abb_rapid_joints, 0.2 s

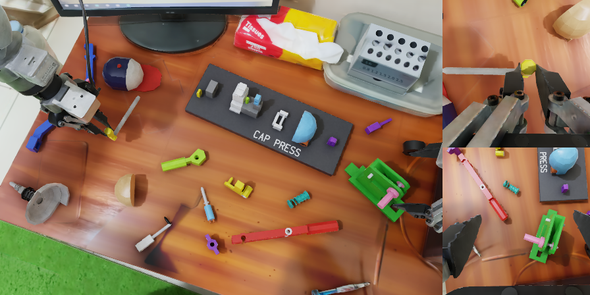R joints 65 28 -99 97 53 -24 -62, 461 -204 247, 4 49 -87, 99 -12 -2, 83. L joints 127 27 -70 -88 -38 -8 57, 430 299 92, -4 -44 -90, -98 18 -4, 13. Camera 240 4 842, 29 10 -95, 32 -95 0
T_ROB_R: MoveAbsJ [65.2,28.5,-99.4,97.2,53.3,-24.0,-61.6], vmax, fine, tool0;
T_ROB_R: g_MoveTo 83.0;
T_ROB_L: MoveAbsJ [126.8,26.6,-69.9,-88.2,-38.1,-7.5,57.3], vmax, fine, tool0;
T_ROB_L: g_MoveTo 13.4;

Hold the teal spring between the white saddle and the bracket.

T_ROB_R: g_MoveTo 83.7;
T_ROB_L: MoveAbsJ [127.0,30.9,-70.6,-86.0,-33.8,-12.5,57.6], vmax, fine, tool0;
T_ROB_L: g_MoveTo 0.0;
